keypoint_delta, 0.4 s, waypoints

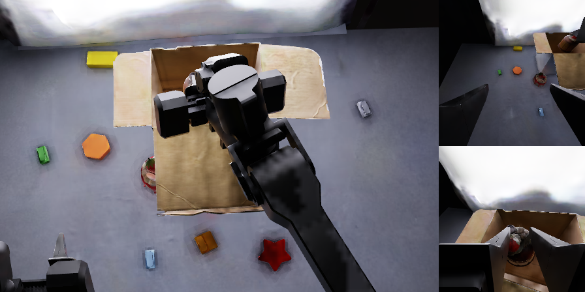R -23 675 308, -37 54 76, 93 20 31, 23. L -239 605 58, -5 64 77, 100 1 6, 86. Camera 893, 0 96 29, 100 0 0

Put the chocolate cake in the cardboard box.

R469528511518508501475498488 L500500500
